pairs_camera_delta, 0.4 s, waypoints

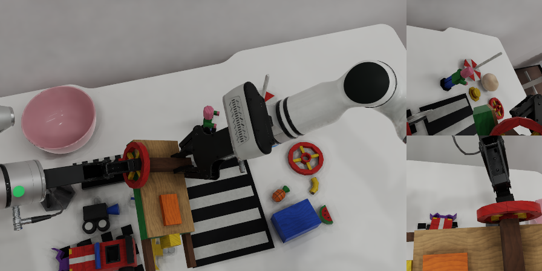R -37 46 699, -77 34 54, -20 -93 30, 18. L -115 47 647, 78 -10 61, 60 -13 -79, 32. Camera 804, 0 -46 -89

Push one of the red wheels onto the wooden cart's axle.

R: position x=+0 y=+0 z=+0 rotation rx=+0.0 ry=+0.0 rz=+0.0 grip=-18 | L: position x=-53 y=+20 z=-43 rotation rx=+0.0 ry=-0.1 rz=-0.1 grip=+1
